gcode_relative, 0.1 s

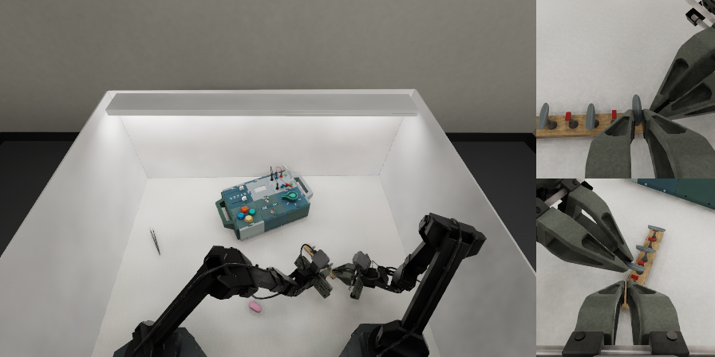R 267 -233 41, 41 71 -57, 86 -51 0, 0. L 277 -199 53, 50 -69 -53, -81 -59 1, 5. Camera -127 18 975, 67 -1 -74, -1 -100 1

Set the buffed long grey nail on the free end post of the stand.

T1 G91 G1 X-0.4 Y-0.3 Z0.5 A0.0 B0.1 C0.2 S0.0
T2 G91 G1 X0.0 Y0.0 Z0.0 A0.0 B0.0 C0.0 S0.0
